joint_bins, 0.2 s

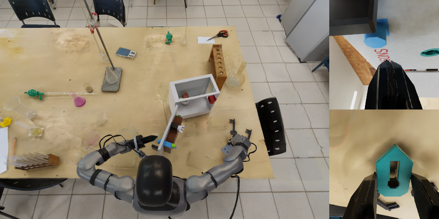R joints -76 -75 119 52 -14 -40 18, 258 -428 22, 18 -25 -95, 81 58 0, 38. L joints -74 85 -91 -21 30 -21 43, 244 30 197, 28 -96 10, 13 -7 -99, 0. Camera -12 -25 1024, 44 1 -90, 0 -100 -1

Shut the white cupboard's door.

128 128 128 128 128 128 128 83 131 84 129 166 147 145 143 0
